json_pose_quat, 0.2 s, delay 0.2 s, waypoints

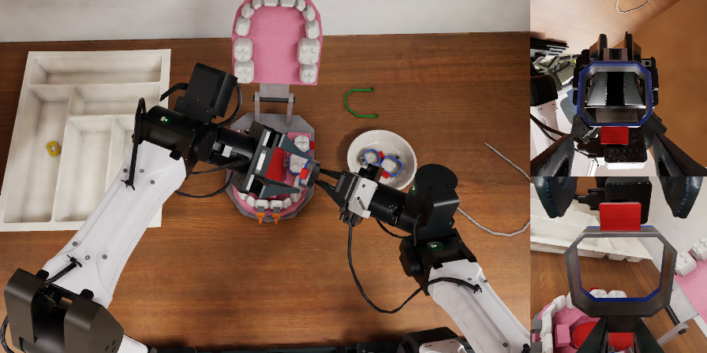R 297 -77 222, 51 84 -19, 80 -38 47, 15. L 280 -35 284, -17 -89 -42, 80 -37 47, 51. Camera 32 30 906, 36 -2 -93, -3 -100 1
{"right": {"position": [0.297, -0.077, 0.222], "rotation": [0.165, -0.558, -0.532, -0.615], "gripper": 0.015}, "left": {"position": [0.280, -0.035, 0.284], "rotation": [0.442, 0.769, 0.346, -0.308], "gripper": 0.051}}

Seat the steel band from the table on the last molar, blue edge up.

{"right": {"position": [0.297, -0.078, 0.222], "rotation": [0.168, -0.559, -0.531, -0.614], "gripper": 0.000}, "left": {"position": [0.280, -0.035, 0.286], "rotation": [0.444, 0.769, 0.342, -0.308], "gripper": 0.004}}
